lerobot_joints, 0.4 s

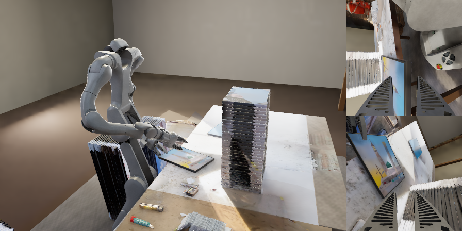R joints -85 -47 -45 -112 -44 7 22, 397 69 225, 39 74 -55, 53 31 79, 46. L joints 119 16 -2 -46 100 -16 55, 183 268 11, 84 -29 -46, -43 15 -89, 63. Camera 967 -1663 1095, -32 88 -34, 94 35 0
{"right_j1.pos": -85.1, "right_j2.pos": -47.1, "right_j3.pos": -44.9, "right_j4.pos": -111.7, "right_j5.pos": -44.1, "right_j6.pos": 6.9, "right_j7.pos": 22.5, "right_grip.pos": 38, "left_j1.pos": 119.0, "left_j2.pos": 15.5, "left_j3.pos": -2.0, "left_j4.pos": -45.7, "left_j5.pos": 99.7, "left_j6.pos": -15.8, "left_j7.pos": 55.2, "left_grip.pos": 53}

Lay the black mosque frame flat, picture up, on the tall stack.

{"right_j1.pos": -85.1, "right_j2.pos": -47.1, "right_j3.pos": -44.9, "right_j4.pos": -111.7, "right_j5.pos": -44.1, "right_j6.pos": 6.9, "right_j7.pos": 22.5, "right_grip.pos": 40, "left_j1.pos": 118.8, "left_j2.pos": 15.1, "left_j3.pos": -2.1, "left_j4.pos": -48.0, "left_j5.pos": 99.5, "left_j6.pos": -15.7, "left_j7.pos": 52.7, "left_grip.pos": 40}
